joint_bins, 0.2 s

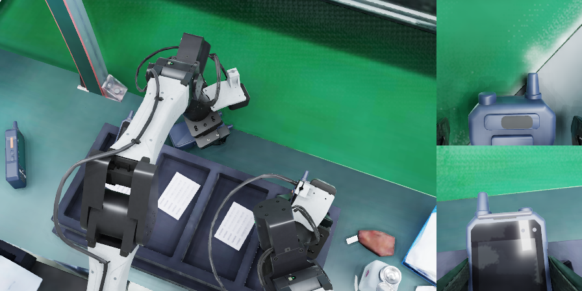R joints 37 97 53 0 33 31, 391 -23 95, 80 -6 -59, -10 -99 -3, 55. L joints 4 141 121 -58 15 50, 528 204 22, 23 -25 -94, -74 -68 0, 91. Camera 85 31 949, 39 14 -91, 34 -94 0

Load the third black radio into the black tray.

128 129 129 127 129 129 88 128 128 128 128 128 128 240
